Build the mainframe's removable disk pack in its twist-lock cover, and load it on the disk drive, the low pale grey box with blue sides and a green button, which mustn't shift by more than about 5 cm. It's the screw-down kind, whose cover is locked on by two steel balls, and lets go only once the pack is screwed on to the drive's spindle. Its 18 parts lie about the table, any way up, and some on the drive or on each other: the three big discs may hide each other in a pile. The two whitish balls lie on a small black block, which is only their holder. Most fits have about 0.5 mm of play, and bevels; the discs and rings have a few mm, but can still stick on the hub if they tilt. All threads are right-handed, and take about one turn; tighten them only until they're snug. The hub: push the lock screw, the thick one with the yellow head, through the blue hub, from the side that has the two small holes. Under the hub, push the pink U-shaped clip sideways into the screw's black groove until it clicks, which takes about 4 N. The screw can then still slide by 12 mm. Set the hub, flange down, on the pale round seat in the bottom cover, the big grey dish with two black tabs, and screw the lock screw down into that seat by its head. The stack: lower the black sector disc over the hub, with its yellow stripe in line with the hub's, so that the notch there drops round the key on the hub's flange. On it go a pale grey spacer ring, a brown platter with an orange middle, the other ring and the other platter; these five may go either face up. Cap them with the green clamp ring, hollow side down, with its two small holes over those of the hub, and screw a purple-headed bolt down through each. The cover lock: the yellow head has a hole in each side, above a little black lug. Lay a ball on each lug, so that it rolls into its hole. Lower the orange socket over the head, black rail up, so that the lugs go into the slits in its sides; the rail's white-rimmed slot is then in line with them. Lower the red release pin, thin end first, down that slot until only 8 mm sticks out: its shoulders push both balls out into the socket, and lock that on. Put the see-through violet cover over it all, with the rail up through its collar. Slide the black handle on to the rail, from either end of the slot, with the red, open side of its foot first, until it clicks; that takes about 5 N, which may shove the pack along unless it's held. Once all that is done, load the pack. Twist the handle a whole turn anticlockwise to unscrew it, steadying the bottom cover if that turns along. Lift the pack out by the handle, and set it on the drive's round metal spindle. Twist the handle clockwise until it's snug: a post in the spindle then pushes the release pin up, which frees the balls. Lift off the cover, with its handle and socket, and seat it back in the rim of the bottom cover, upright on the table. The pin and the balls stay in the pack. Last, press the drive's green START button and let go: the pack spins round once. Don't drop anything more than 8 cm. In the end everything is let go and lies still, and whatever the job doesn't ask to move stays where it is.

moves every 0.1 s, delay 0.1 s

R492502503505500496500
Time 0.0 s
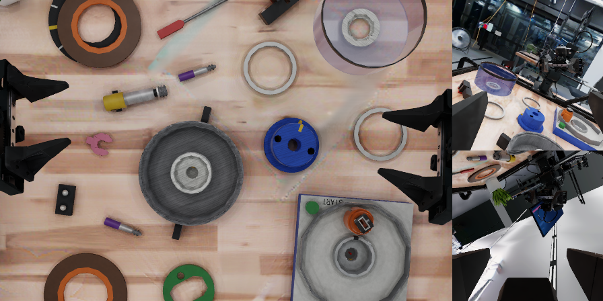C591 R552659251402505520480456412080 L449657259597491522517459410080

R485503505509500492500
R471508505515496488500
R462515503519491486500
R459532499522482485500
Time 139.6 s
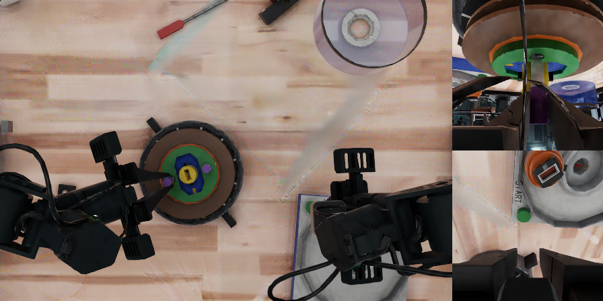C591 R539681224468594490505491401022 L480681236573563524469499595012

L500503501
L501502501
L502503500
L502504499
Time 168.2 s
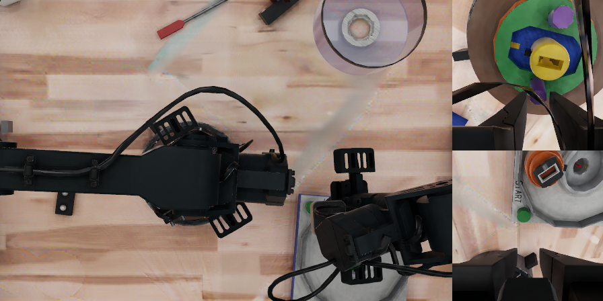C591 R539681224468594490505491401022 L493681240502600500449501586017

L482470486499496497500
L462490479499494497500
L445510476499493498500
L435526479499492500500
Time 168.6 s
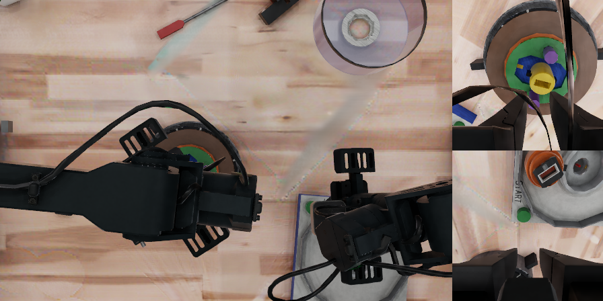C591 R539681224468594490505491401022 L479677233505600499443504582017

L436527484498492500500
L436533491498493501505
L437537494499493502505
L439540497500493503500
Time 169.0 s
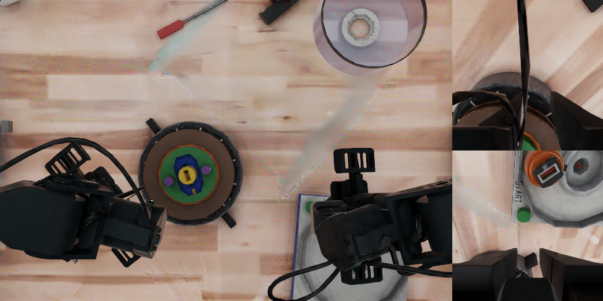C591 R539681224468594490505491401022 L453689228505600499435504576021

L442541500500493503500
L453535504501495503500
L462529504501496503500
L481515502
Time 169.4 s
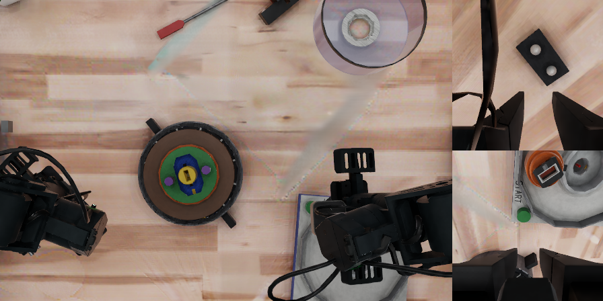C591 R539681224468594490505491401022 L433702229501600500429501571021

L494505501
hold
hold
hold
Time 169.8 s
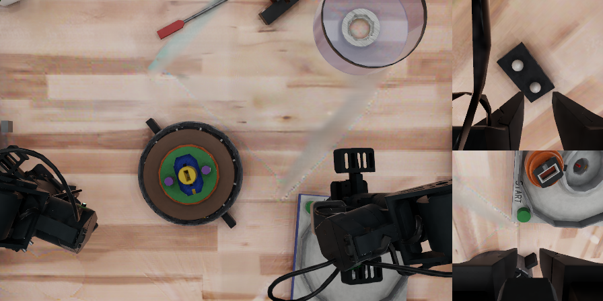C591 R539681224468594490505491401022 L432704229500600500428500570021

hold
L501501500
L501503500
L500505500
L500506500
L499506500
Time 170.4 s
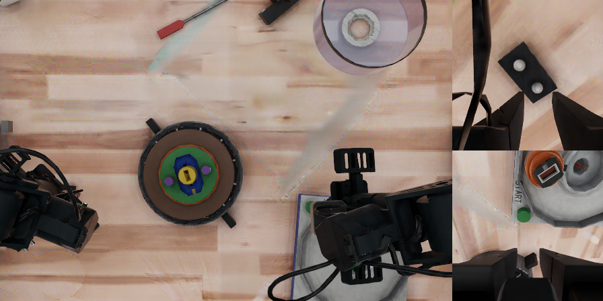C591 R539681224468594490505491401022 L432705229501600500429501570021

L499506500
L499506501
L500506500
L500506500500501501500
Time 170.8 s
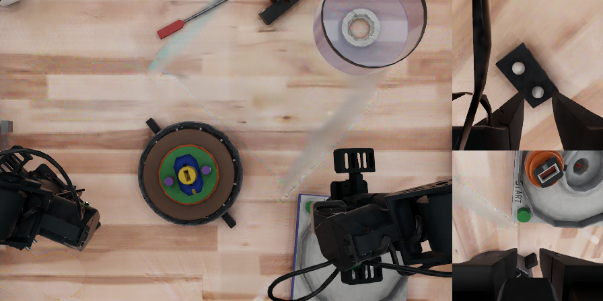C591 R539681224468594490505491401022 L432707229501600500428501570021

L500505500
L500504500
L499504500
L499505501
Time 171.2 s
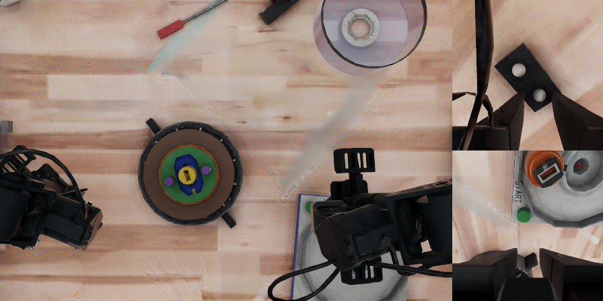C591 R539681224468594490505491401022 L432709229501600500429500571021

L500500500
L500500500
L501500500
hold
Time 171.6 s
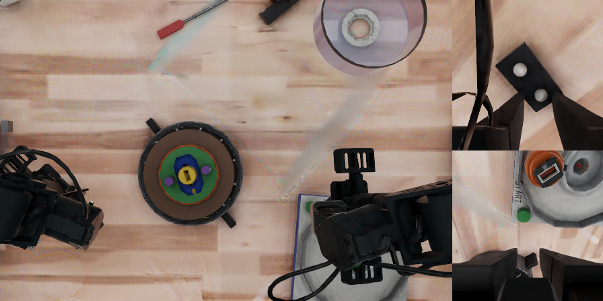C591 R539681224468594490505491401022 L433708229500600500429500571021

L500500500500500499486
L500499500500500499486
L499500500500500500492
hold
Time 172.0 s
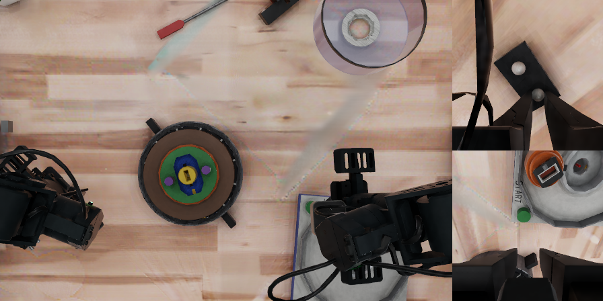C591 R539681224468594490505491401022 L433708229501600500429501571009

hold
hold
L500490500
L499481500
L501470499498498500500
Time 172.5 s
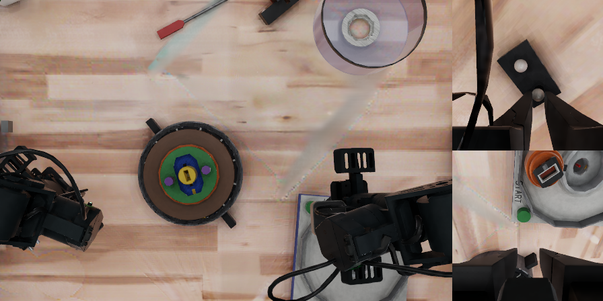C591 R539681224468594490505491401022 L433705229501600500429500571009

L503464499496496499500
L521459493485484499500
L537458489475473499500
L553461493470467501500
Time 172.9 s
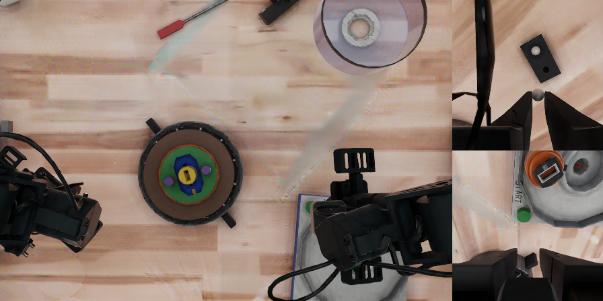C591 R539681224468594490505491401022 L441690227504598482416513553009

L559467500469467503500
L561472514470469506500
L559475522471471508500
L555481534472473510500
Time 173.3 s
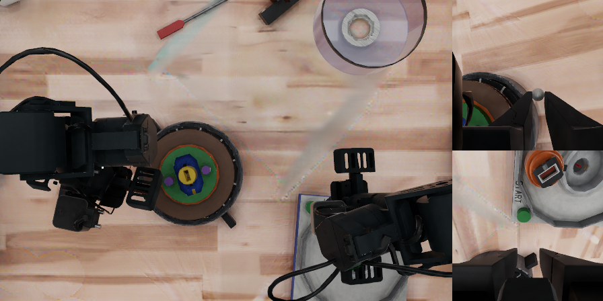C591 R539681224468594490505491401022 L464678231513584447402519505009

L551486541473474510500
L542503536478479508500
L535518525483484506500
L521525507491492503500
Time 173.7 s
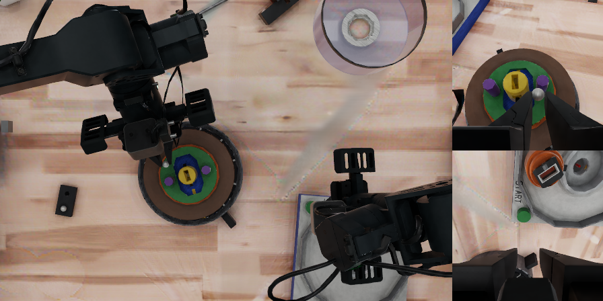C591 R539681224468594490505491401022 L481679244524566429404502471009

L511523495497497501500
L503513492
L501504498
hold
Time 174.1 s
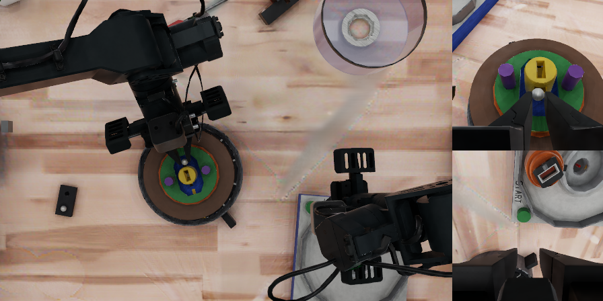C591 R539681224468594490505491401022 L484685243525564428405501468009

hold
hold
hold
L500501499
L501503498
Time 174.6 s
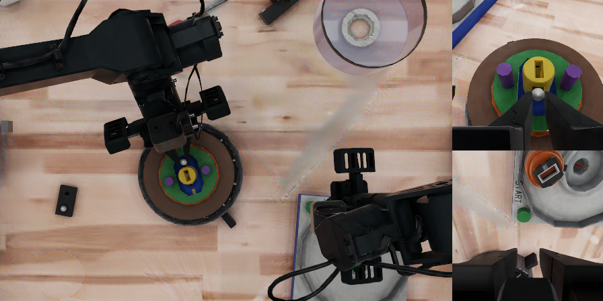C591 R539681224468594490505491401022 L484685243525564428405501468009

L500504498
L499503498
L499504498
L500503498
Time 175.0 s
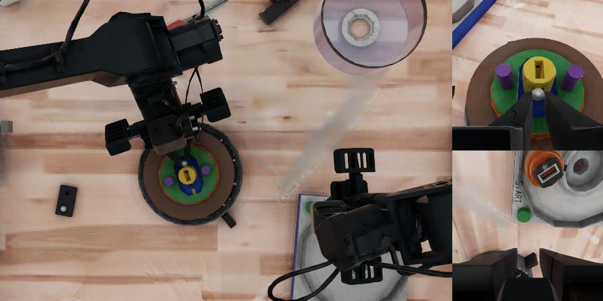C591 R539681224468594490505491401022 L484686242525565428405501468009

L500502499
hold
hold
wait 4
L500500500500499500508
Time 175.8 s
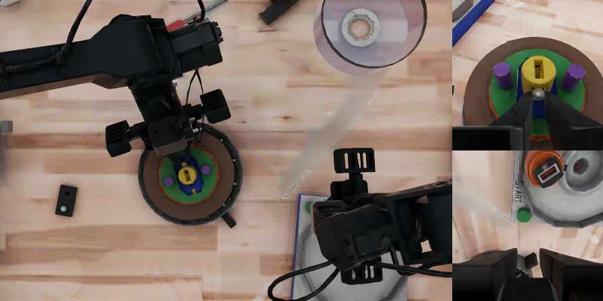C591 R539681224468594490505491401022 L484687242525565428405501468009

L500500500500499500508
L500500500500500500506
hold
hold
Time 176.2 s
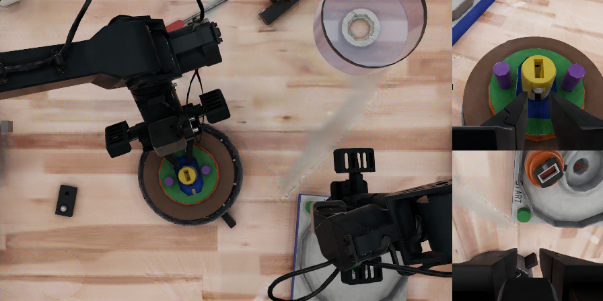C591 R539681224468594490505491401022 L484687242525565428405500467016

hold
hold
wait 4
L499491504
L497482507
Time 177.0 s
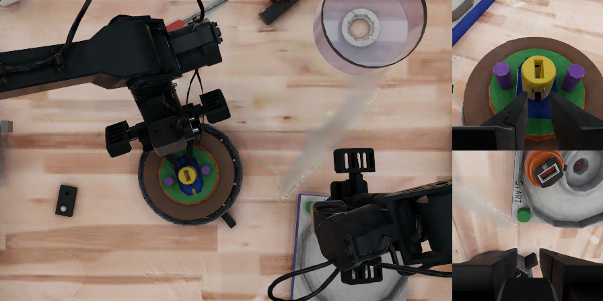C591 R539681224468594490505491401022 L484686242525565428406501467016

L490474504503504498500
L483470497506507496500
L469484476513518493500
L458500459520528489500
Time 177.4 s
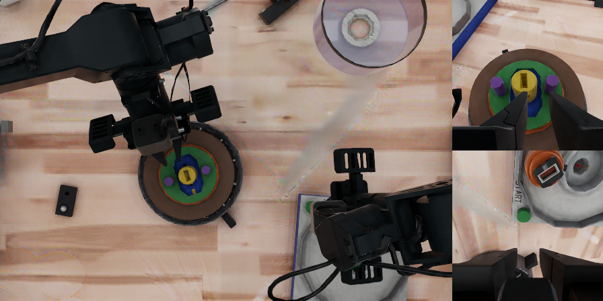C591 R539681224468594490505491401022 L477676240521569431403507478016

L449516454522534489500
L446521459522535489500
L443530470522537491506
L442535478522539493506
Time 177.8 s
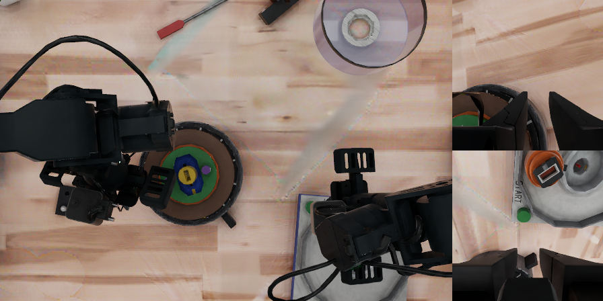C591 R539681224468594490505491401022 L456684223501586450408520532018

L444541489520540497500
L447543496520540500500
L457538503517533502500
L466531505513528503500
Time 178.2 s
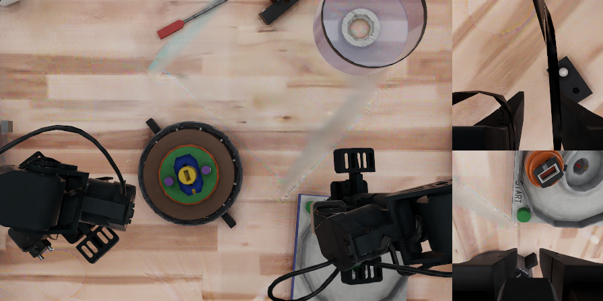C591 R539681224468594490505491401022 L435699221483596479439506579021

L483516504507514502500
L495505501502505501500
hold
hold
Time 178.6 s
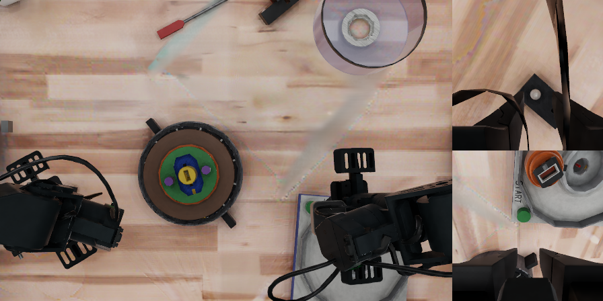C591 R539681224468594490505491401022 L431703222478597487449500586021

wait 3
L500502500
L500504500500501500500
L499505500
L499505499500502500500
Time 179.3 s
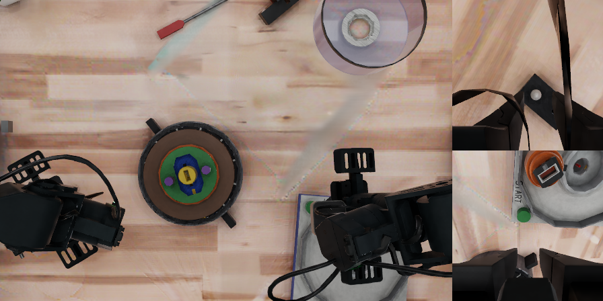C591 R539681224468594490505491401022 L431705222478597487450501587021

L499506500
L499506500
L499505500500501500500
L500505500
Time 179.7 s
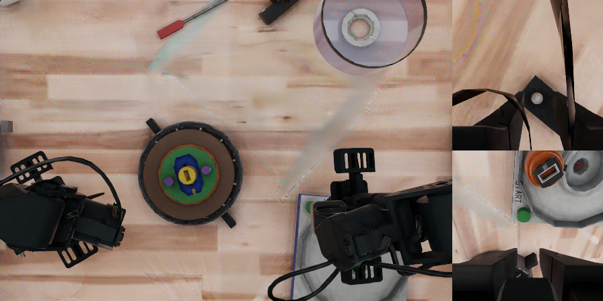C591 R539681224468594490505491401022 L430707221478597487451501587021

L499505499500502500500
L499505499
L499505500
L499504501
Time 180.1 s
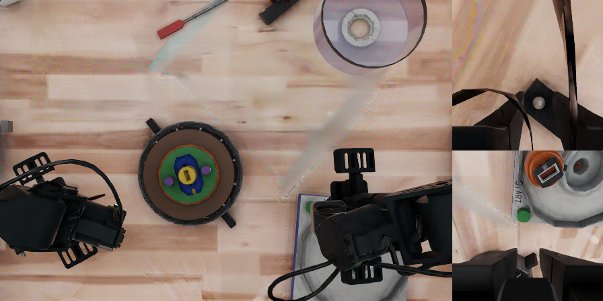C591 R539681224468594490505491401022 L430708221478597487453501588021

L499504501501501500500
L500500500500500500500
L500500500
L501500500
L500499500
hold
L500500501500500500486
L500499500500500499486
